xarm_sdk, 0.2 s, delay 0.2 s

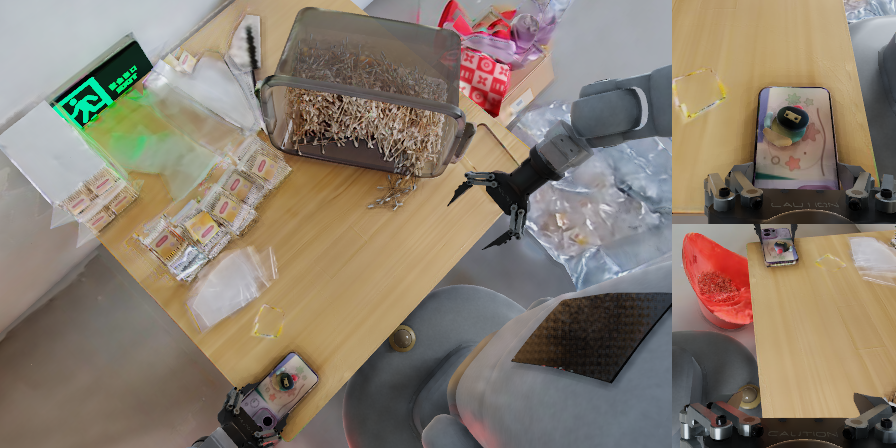R 213 -194 111, 13 70 -71, 98 -18 0, 100. L 253 271 11, -1 -58 -82, -100 1 0, 76. Camera 220 135 994, 18 -19 -97, -71 -70 0
right.set_servo_cartesian([212.7, -194.4, 111.4, 179.7, -45.2, 80.0])
right.set_gripper_position(841)
left.set_servo_cartesian([252.9, 271.0, 11.0, 180.0, -35.3, -90.5])
left.set_gripper_position(640)

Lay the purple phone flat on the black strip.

right.set_servo_cartesian([212.7, -194.3, 111.3, 179.6, -45.2, 80.1])
right.set_gripper_position(848)
left.set_servo_cartesian([252.1, 272.6, 10.8, 179.9, -35.2, -90.5])
left.set_gripper_position(837)
